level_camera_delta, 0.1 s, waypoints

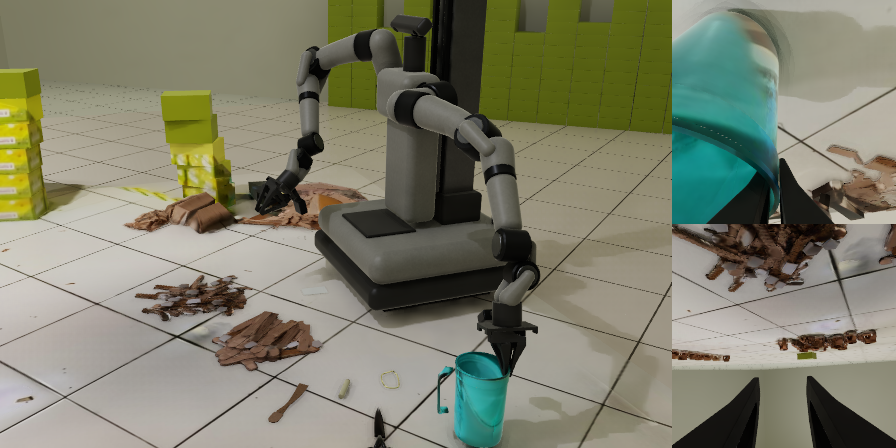R -213 629 1842, -66 64 -40, 50 -2 -87, 30. L 333 725 1153, 1 95 -31, 99 4 14, 6. Camera 876, 0 34 94, 100 0 0

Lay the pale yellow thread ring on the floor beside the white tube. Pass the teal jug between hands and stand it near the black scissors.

R500500500500499499501 L504497497499500498494
